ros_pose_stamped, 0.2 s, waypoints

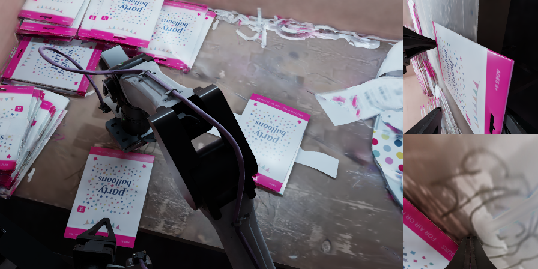R 289 114 14, -8 15 -99, 78 -61 -16, 0. L 92 104 25, 86 17 -48, -48 -3 -87, 50. Camera -78 -127 833, 46 12 -88, 25 -97 0
right_pose: {position: {x: 0.2888, y: 0.1141, z: 0.0137}, orientation: {x: -0.896, y: -0.435, z: 0.002, w: 0.087}}
right_gripper: {position: 0.0000}
left_pose: {position: {x: 0.0916, y: 0.1037, z: 0.0248}, orientation: {x: -0.646, y: 0.568, z: -0.308, w: 0.406}}
left_gripper: {position: 0.0501}

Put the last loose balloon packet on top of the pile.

right_pose: {position: {x: 0.2841, y: 0.1116, z: 0.0097}, orientation: {x: -0.896, y: -0.436, z: -0.001, w: 0.088}}
left_pose: {position: {x: 0.0990, y: 0.0966, z: 0.0310}, orientation: {x: -0.644, y: 0.572, z: -0.324, w: 0.393}}
left_gripper: {position: 0.0505}
